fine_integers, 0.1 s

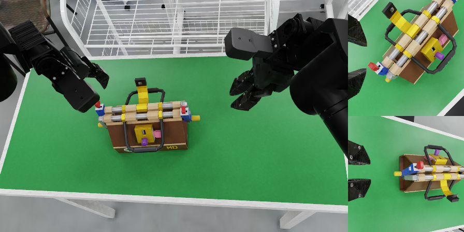R 510 -194 224, -5 51 -86, 99 10 0, 23. L 514 148 242, 16 -3 -99, -69 72 -13, 42. Camera 157 -198 915, 40 19 -90, 10 -98 -16
51004,-19371,22395,-18064,-20011,-5017,2278,51407,14758,24167,-11266,27814,-1346,4178

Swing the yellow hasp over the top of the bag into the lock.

50817,-19263,22198,-18027,-20006,-4976,2370,52133,12401,25049,-8955,28180,-964,4172
